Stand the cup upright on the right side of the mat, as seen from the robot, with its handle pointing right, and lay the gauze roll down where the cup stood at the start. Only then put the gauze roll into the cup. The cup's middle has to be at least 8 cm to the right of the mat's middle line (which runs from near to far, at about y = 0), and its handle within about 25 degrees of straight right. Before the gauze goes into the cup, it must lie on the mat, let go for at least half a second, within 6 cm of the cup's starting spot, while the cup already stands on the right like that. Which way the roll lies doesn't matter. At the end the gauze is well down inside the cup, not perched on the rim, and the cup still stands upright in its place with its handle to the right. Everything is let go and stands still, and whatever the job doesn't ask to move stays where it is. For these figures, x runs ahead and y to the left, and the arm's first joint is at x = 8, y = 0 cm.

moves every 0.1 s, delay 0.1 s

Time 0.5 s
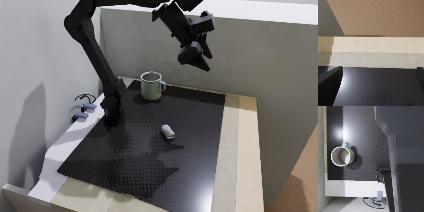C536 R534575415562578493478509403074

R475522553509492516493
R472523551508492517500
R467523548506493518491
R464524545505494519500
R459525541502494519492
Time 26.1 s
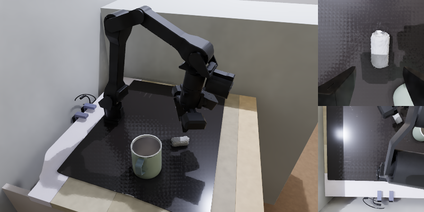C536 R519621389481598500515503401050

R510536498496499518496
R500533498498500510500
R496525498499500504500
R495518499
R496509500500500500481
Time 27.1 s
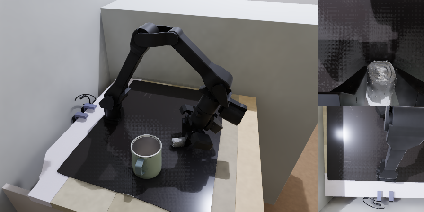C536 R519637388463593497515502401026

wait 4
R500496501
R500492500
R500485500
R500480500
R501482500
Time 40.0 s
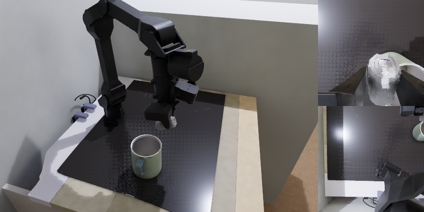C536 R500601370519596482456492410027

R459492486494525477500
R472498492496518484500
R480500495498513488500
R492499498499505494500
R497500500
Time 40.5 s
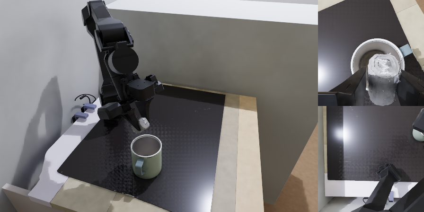C536 R487599366536587467430502428027

hold
hold
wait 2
R505504494
R511508489
R512516488
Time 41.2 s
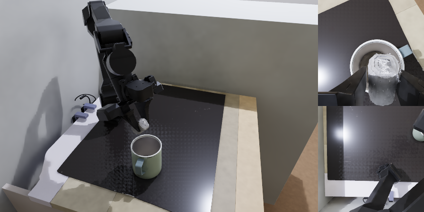C536 R490602363537587467431501427027

R510522491
R505526496
R502526499
R500527500
R500526500
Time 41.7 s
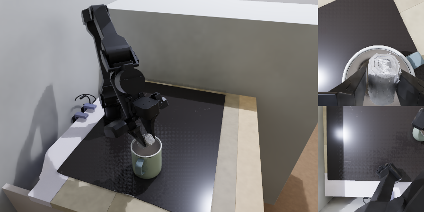C536 R491614362537587467431501428027

R500521500
R500515500
R500507500
R500503500
R501500499500500500513
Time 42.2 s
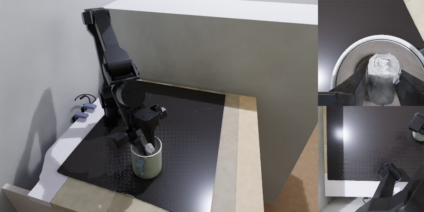C536 R491619362536587467431501428027

R500500500500500500513
R500500500500500500505
hold
hold
hold
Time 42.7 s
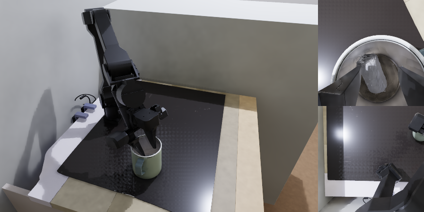C536 R491619362536587467431501428039

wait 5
R500494501
R499489502
R497479502
R496472504
R494466505503500504517
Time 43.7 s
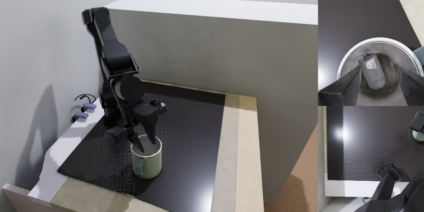C536 R490612363536587467430501428039

R494464506506500507517
R494467505507500507516
R496472504506500506508
R497481503505500504510
R498487502503500503500
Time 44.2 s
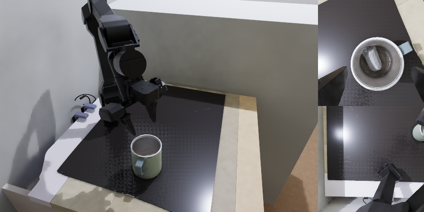C536 R488597365527593476431502428067

R499494501
R500497500
hold
hold
hold
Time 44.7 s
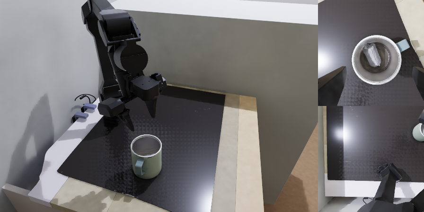C536 R488595365526594477431502428070

hold
hold
hold
hold
hold
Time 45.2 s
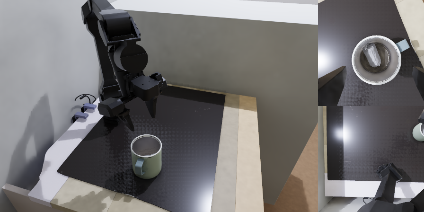C536 R488595365526594477431502428070

hold
hold
hold
hold
hold
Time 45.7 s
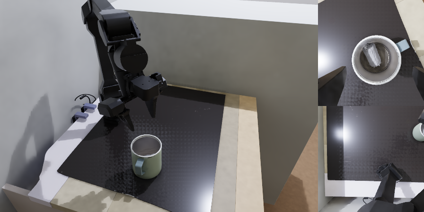C536 R488595365526594477431502428070

done
